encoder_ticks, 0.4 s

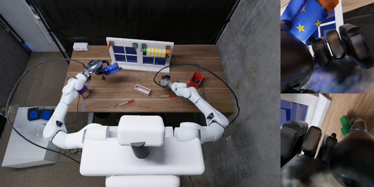R joints -35 -58 -41 -106 -98 25 9, 592 -205 46, 63 -33 -71, -48 -88 -2, 49, tips -27 -132 246, -25 -193 246, -5 -142 145, 20 -138 143, 37 -147 131. L joints 61 67 0 -103 8 -14 -12, 579 273 251, 26 -55 -79, 96 9 25, 40, tips -45 142 232, -45 193 230, -20 155 132, 0 156 130, 15 166 116. Camera -180 -10 1308, 46 2 -89, 2 -100 -2
1652,1388,1580,844,937,2337,2156,49,-27,-132,246,-25,-193,246,-5,-142,145,20,-138,143,37,-147,131,2747,2808,2049,876,2142,1890,1914,40,-45,142,232,-45,193,230,-20,155,132,0,156,130,15,166,116

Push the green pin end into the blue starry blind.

1646,1401,1566,869,917,2322,2141,50,-27,-133,246,-25,-192,246,-5,-142,145,21,-138,143,37,-147,131,2747,2808,2049,876,2142,1890,1914,15,-45,142,232,-45,194,230,-20,155,132,0,156,130,15,166,116
